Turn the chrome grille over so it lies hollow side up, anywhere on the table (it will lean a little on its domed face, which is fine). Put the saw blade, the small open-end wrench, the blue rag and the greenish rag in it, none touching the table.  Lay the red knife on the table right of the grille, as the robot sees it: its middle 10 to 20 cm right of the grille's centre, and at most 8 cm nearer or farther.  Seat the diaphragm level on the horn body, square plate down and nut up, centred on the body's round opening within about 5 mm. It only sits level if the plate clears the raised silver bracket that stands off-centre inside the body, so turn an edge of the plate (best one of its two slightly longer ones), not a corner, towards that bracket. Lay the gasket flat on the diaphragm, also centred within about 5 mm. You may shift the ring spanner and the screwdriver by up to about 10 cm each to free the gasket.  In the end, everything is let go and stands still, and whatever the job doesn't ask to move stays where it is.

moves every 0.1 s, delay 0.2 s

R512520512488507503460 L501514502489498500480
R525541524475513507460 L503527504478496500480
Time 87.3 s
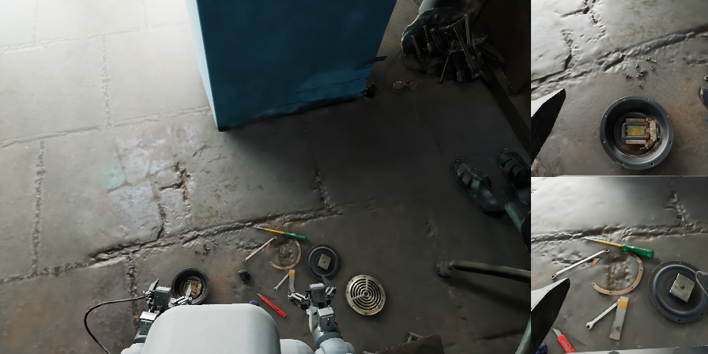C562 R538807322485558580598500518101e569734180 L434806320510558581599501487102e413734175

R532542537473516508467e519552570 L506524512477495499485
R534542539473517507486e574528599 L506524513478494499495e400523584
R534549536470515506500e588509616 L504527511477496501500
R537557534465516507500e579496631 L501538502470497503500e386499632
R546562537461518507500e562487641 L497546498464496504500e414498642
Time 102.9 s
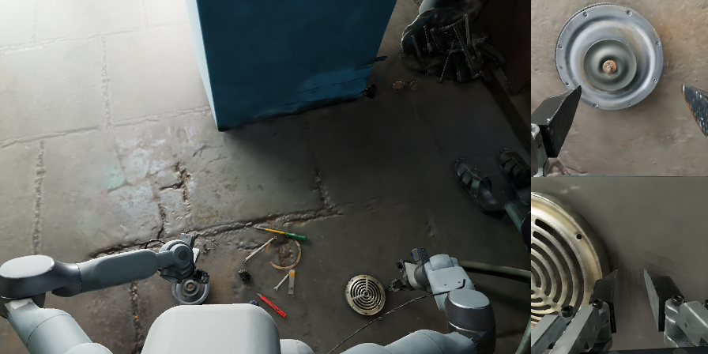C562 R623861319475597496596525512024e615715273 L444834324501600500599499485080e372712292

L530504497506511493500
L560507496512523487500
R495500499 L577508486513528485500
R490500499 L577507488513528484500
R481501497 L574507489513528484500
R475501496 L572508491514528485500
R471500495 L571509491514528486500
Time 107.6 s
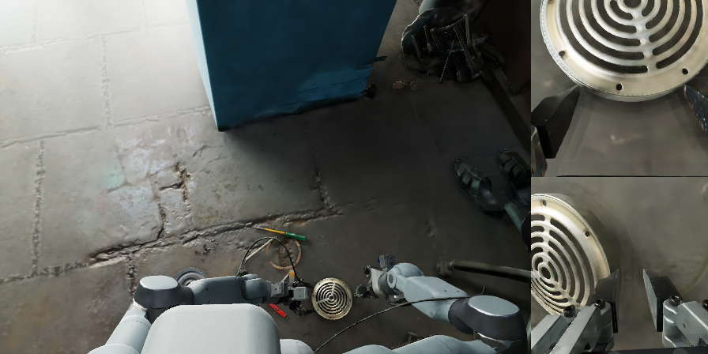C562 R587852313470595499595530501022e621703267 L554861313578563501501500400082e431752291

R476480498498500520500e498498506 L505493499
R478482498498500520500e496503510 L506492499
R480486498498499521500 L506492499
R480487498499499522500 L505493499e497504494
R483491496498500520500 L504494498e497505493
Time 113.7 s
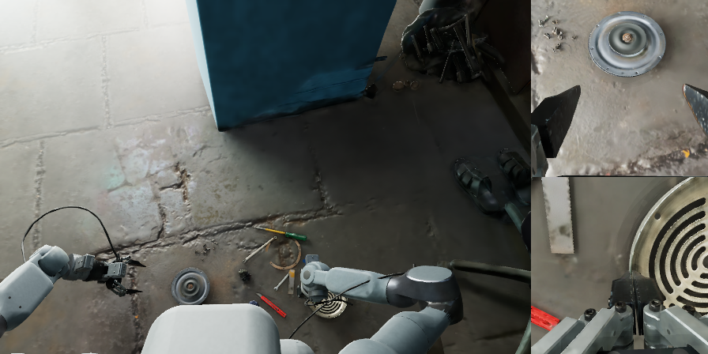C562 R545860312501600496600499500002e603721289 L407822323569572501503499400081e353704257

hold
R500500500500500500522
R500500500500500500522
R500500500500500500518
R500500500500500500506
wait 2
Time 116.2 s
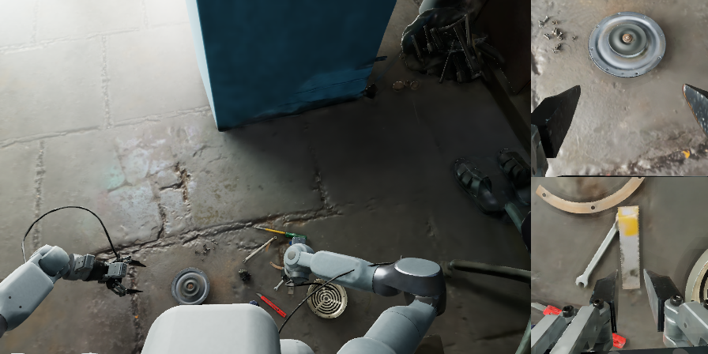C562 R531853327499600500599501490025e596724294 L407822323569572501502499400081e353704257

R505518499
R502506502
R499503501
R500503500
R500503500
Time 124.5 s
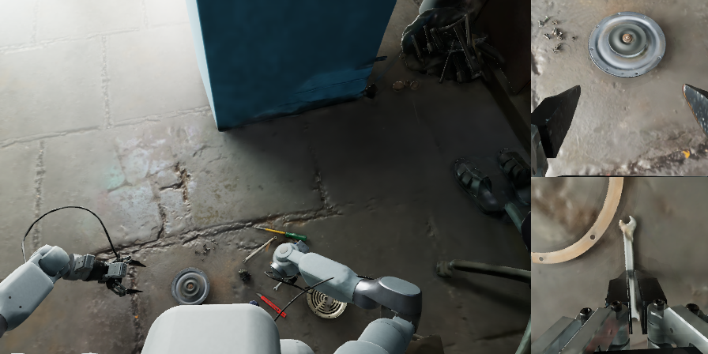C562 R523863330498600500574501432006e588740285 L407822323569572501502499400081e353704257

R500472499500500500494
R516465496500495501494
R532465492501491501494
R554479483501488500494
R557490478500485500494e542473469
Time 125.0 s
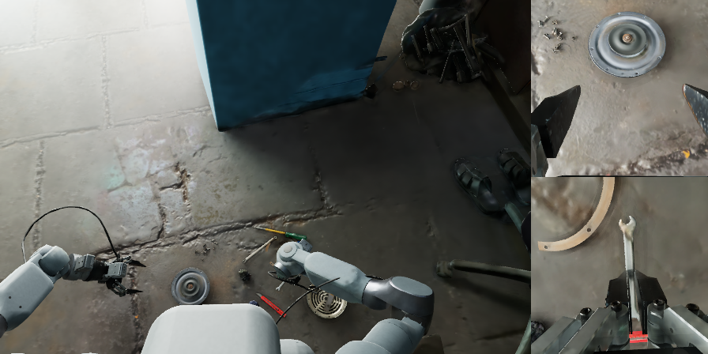C562 R528854327498600500576501436006e594735283 L407822323569572501502499400081e353704257

R563498475499484500494e538474466
R561501475500484500494
R541516485500491500494
R518532490
R503527495
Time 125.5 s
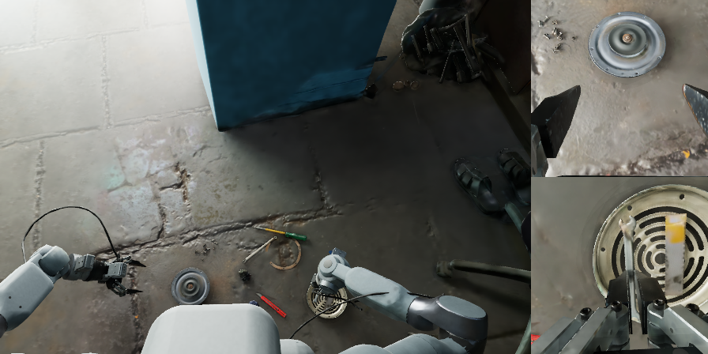C562 R557851317499600500590501457006e612722270 L407822323569572501502499400081e353704257

R506516497
R502506501
hold
hold
hold
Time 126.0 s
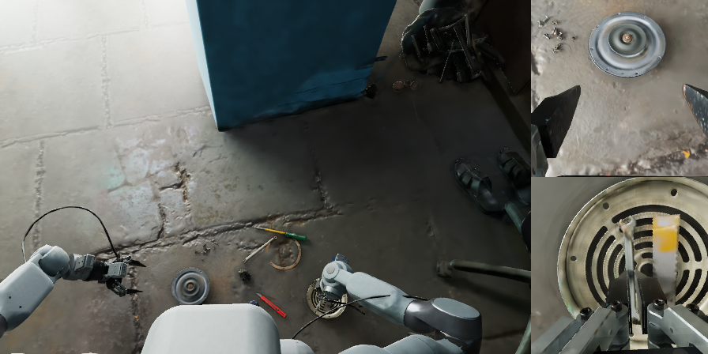C562 R559860315498600500591502458006e611725270 L407822323569572501502499400081e353704257

hold
R500500500500499500516
R500500500500499500516
R500499500500500500514
R500499501500500500505
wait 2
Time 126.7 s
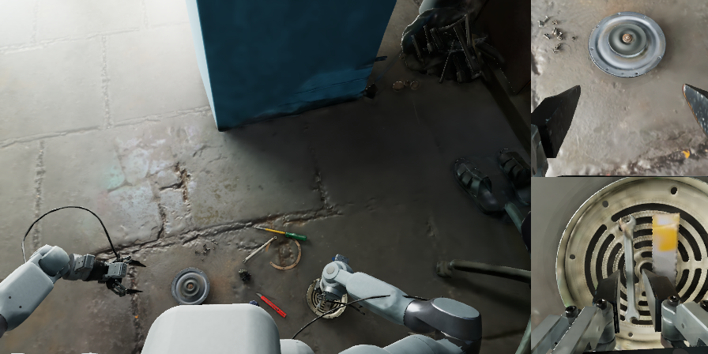C562 R559860314498600499591501459020e611724270 L407822323569572501502499400081e353704257

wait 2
R496478499
R492457498500498500500
R476465499501482501500
R462484495501468501500
R454499487500464501500e485515513
R454502487500464501500e482516516
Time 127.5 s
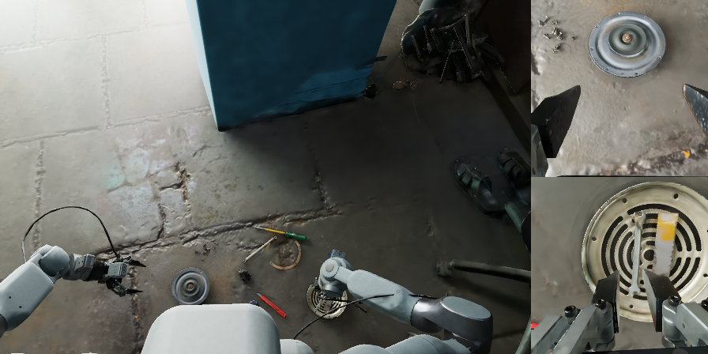C562 R555849314499600500597501474021e613721270 L407822323569572501502499400081e353704257

R455504487499464501500
R457504488499463500500
R456504489500463500500
R453505488500464500500e467499545
R453506487499464500500e456485564
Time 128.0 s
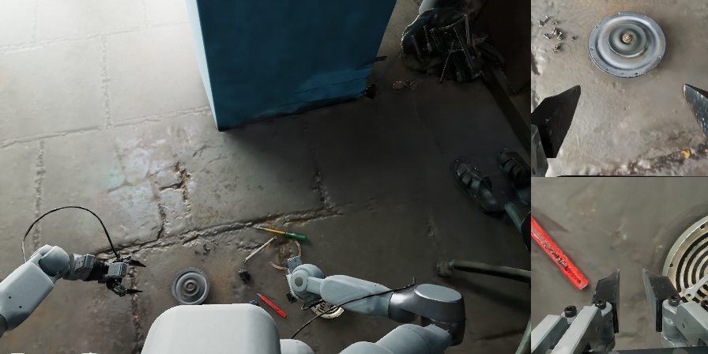C562 R533850310499600499592501540021e604726281 L407822323569572501502499400081e353704257

R457506491500462499500
R480504497501478499500
R497502499500493499500
R505502500e499496504
hold
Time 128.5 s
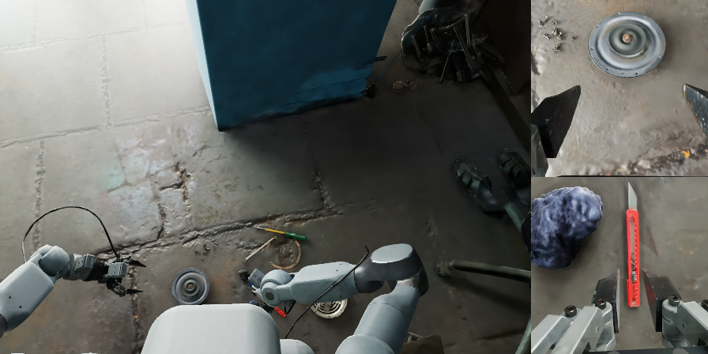C562 R514852306500600498560502580021e587723303 L407822323569572501502499400081e353704257

hold
hold
hold
R500517500500501500513
R500533500500502500513
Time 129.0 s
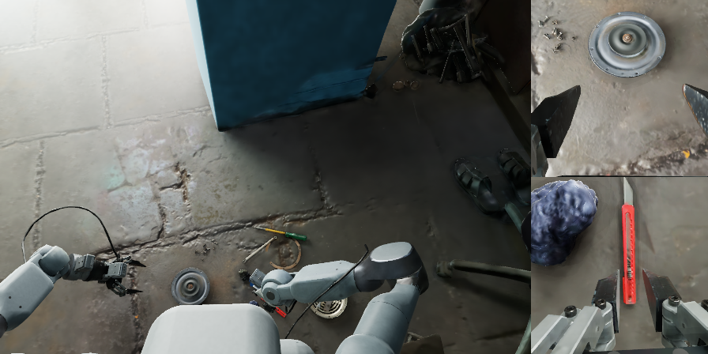C562 R514852306500600498560501580021e586722304 L407822323569572501502499400081e353704257

R503529498500502499509
R504517499e484497512
R501506500e488492513
R502501503
R502500502
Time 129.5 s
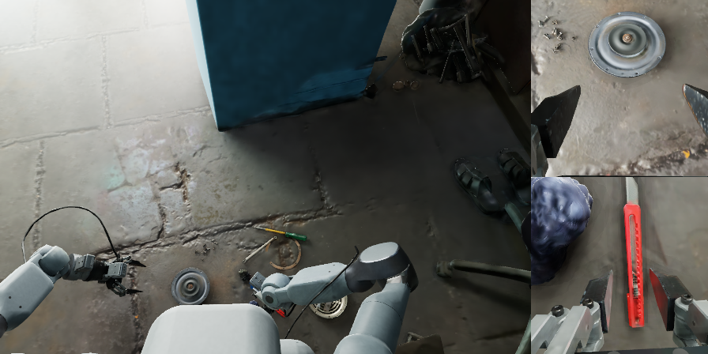C562 R514862306500600498562502579033e581726305 L407822323569572501502499400081e353704257

hold
hold
hold
R501500501500500500467
R500500500500500500467
R500500500500500500477
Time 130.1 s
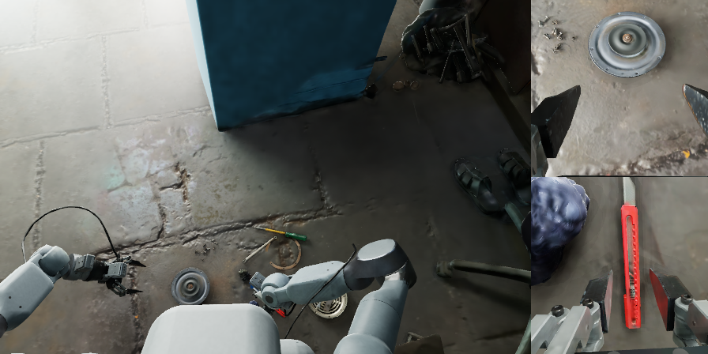C562 R514862306500600498561501579028e580724307 L407822323569572501502499400081e353704257

R500500500500500500488
R500500500500500500488
R500500500500500500488
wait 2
R500484500
R500468500
R521465504500502501490
R541470506500504501490e534459500
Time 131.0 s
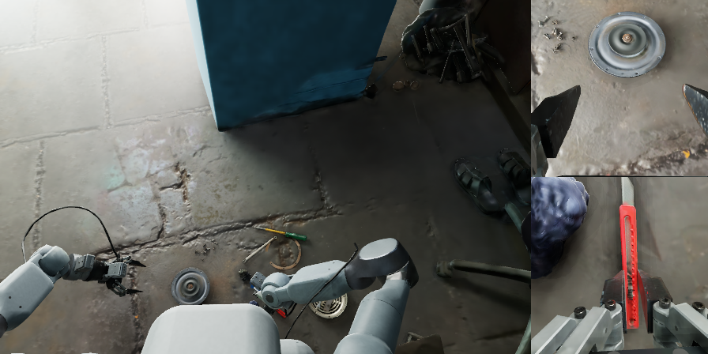C562 R515859306501600498562501579012e583722307 L407822323569572501502499400081e353704257

R564484508500506500490e538457493
R568493508500505500490
R575499508500506499490
R573499509500507500490
R574499511500508500490
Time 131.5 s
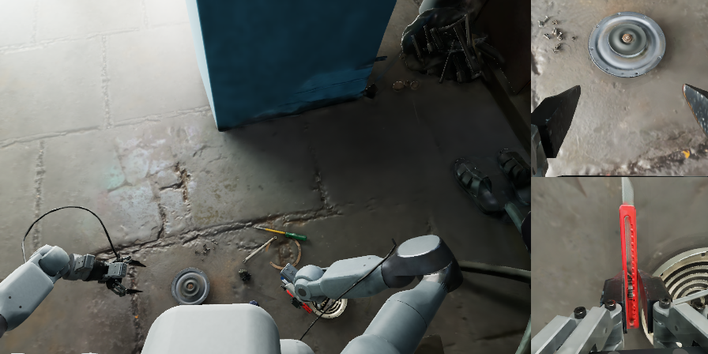C562 R541849309500600499568501574012e599705302 L407822323569572501502499400081e353704257

R575499511500508499490e525476477
R574499511500507499490e521479478
R575499512500507499490
R575503511500507499490
R574507512501507499490
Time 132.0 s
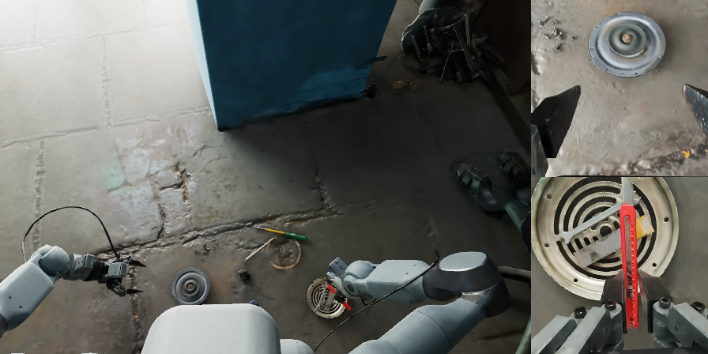C562 R576849312499600498576502565012e613694290 L407822323569572501502499400081e353704257

R548525508501505498490
R523541503
R503534497
R504518499e495516501
R503506500
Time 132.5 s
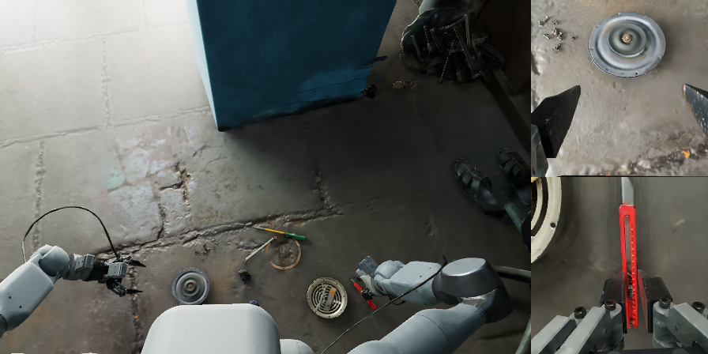C562 R599859315500600499581501559012e614697287 L407822323569572501502499400081e353704257

R499502500
hold
hold
hold
hold
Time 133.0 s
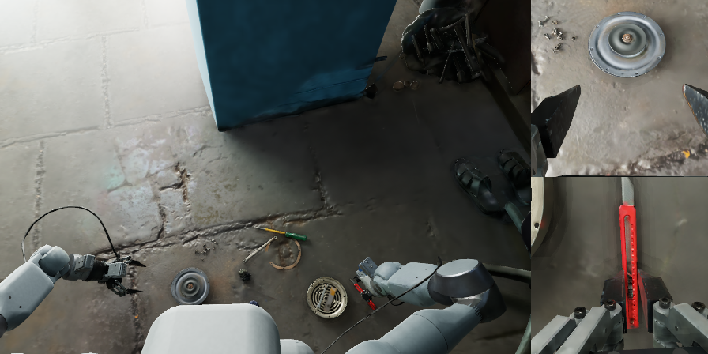C562 R600862315500600499581501559012e613700288 L407822323569572501502499400081e353704257

R500500499499500501522
R500500499499500501522
R501500500500500500519
R500500500500500500507
hold
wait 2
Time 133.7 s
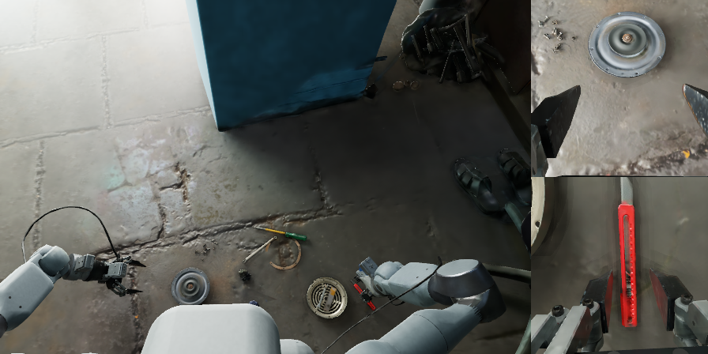C562 R600862315499600498581501559033e613700287 L407822323569572501502499400081e353704257

hold
R497476499
R494452499
R464461497501504500500
R434481491501507501500
R417494484500506503500
R422499484500507502500
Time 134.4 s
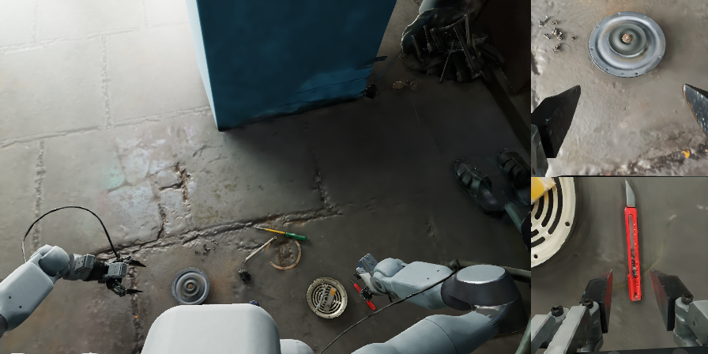C562 R593849314501600499584500554033e617693283 L407822323569572501502499400081e353704257

R422501482499507501500
R423501484500507501500
R423501484500507501500e477533517
R425501483500507501500e474536515
R423501484500508502500
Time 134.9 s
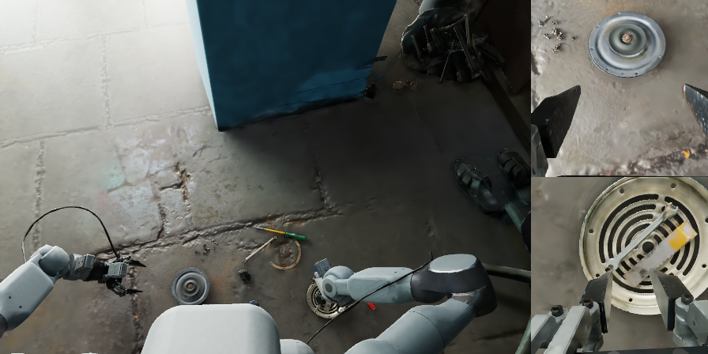C562 R555849308500600499591500542033e609703292 L407822323569572501502499400081e353704257

R424501485500508501500
R426500485500507501500
R427500485500507501500e459543505
R428500486500508500500e456545500
R426501485499509500500
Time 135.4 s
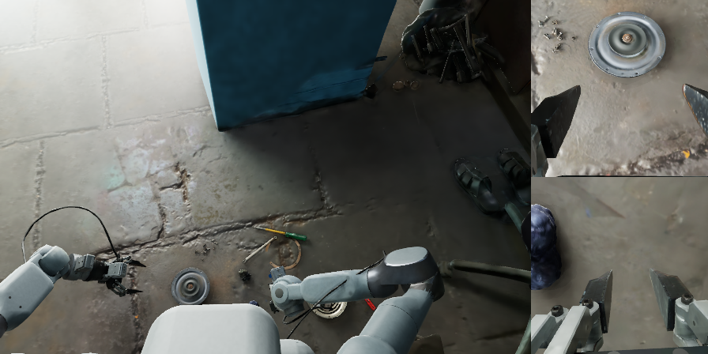C562 R518849302499600499596501528033e592721300 L407822323569572501502499400081e353704257

R455500492500505501500
R487501499
R506502502
hold
hold
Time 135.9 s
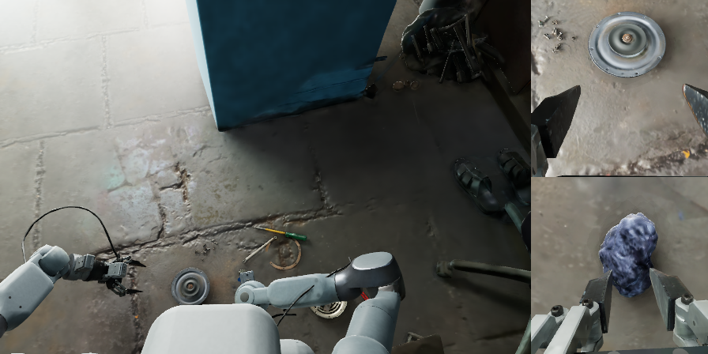C562 R495849298498600499598502520033e577734301 L407822323569572501502499400081e353704257

hold
hold
R498518501500500499540
R496535503500500500540
R499536501499500500540
R504529501499501499526
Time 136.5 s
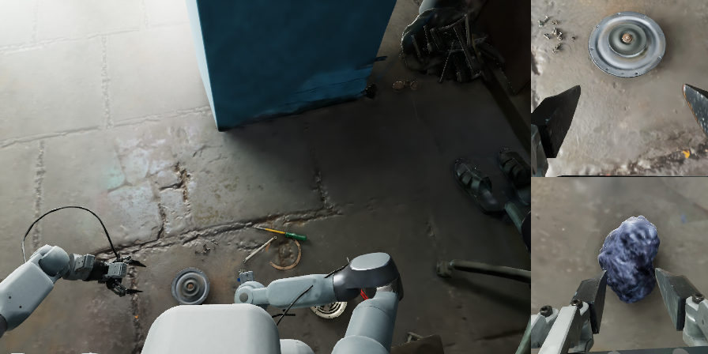C562 R494853299498600499598502520052e576735301 L407822323569572501502499400081e353704257

R501515501500501499515e496509493
R500505500500500499507e499506495
hold
R499500502
R500500502
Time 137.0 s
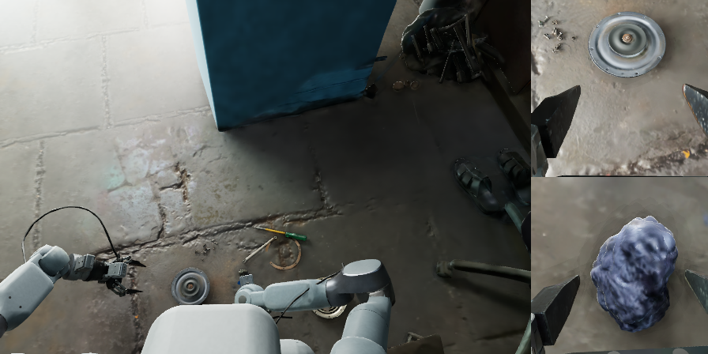C562 R495863299499600498598501519087e572740299 L407822323569572501502499400081e353704257

R499500501500500500460
R499499501500500500460
R500500501500500500460
R500500500500500500460
R500500500500500500460
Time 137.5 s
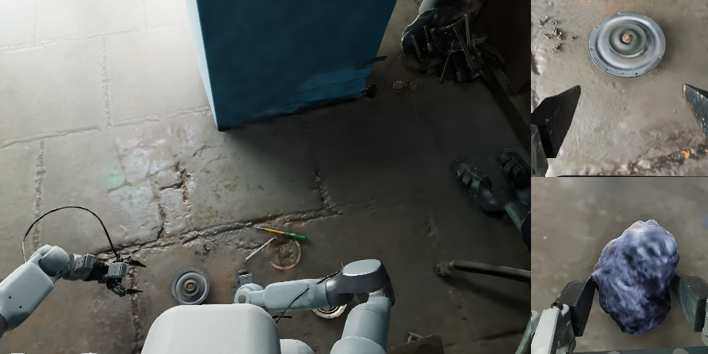C562 R495863299499600499598501519058e572740299 L407822323569572501502499400081e353704257

R500500500500500500460
R500500500500500500460
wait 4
R500485500
R500469500
R516461505
